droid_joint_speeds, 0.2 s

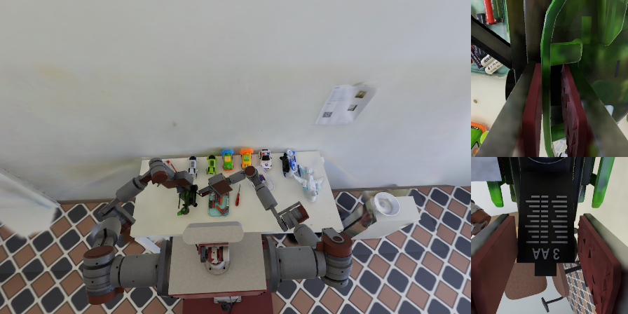R joints 138 -97 -117 -42 87 82 7, 438 111 120, -25 91 -32, -1 -33 -94, 31. L joints -128 -73 143 -109 -54 97 116, 459 193 139, -2 -34 -94, 4 94 -34, 9. Camera -123 -46 1410, 52 -3 -85, -5 -100 0

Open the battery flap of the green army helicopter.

[0.16, -0.06, 0.00, 0.32, 0.08, 0.16, -0.07, 0.79, -0.06, 0.00, -0.01, 0.10, -0.10, -0.01, 0.26, 1.00]
